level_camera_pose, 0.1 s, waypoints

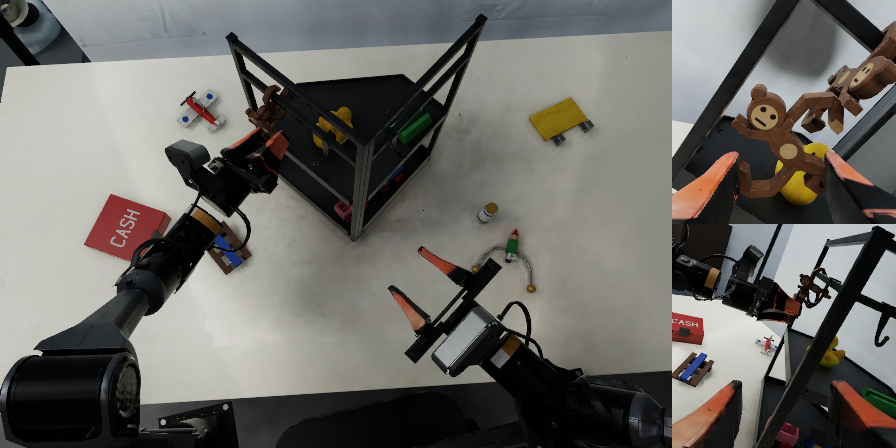R 95 618 135, -71 8 70, 63 -37 68, 58. L -105 642 347, 58 -1 81, 64 -61 -46, 52. Camera 874, -1 95 31, 100 1 0
R524654284429508570563463568058 L474661337558499581564439454052

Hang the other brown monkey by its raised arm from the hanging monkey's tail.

R524654284429508570564463568058 L475661337558501581564438455046
